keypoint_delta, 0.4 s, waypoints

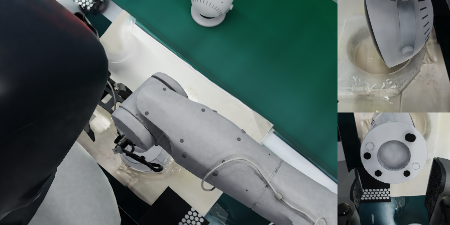R -69 879 254, -19 97 17, 66 0 75, 63. L -120 1001 307, 73 26 -64, -65 -3 -76, 121. Camera 1098, 0 95 31, 100 0 0

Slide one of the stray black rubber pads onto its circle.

R483547468521499520480501473 L539531453507472497501498500
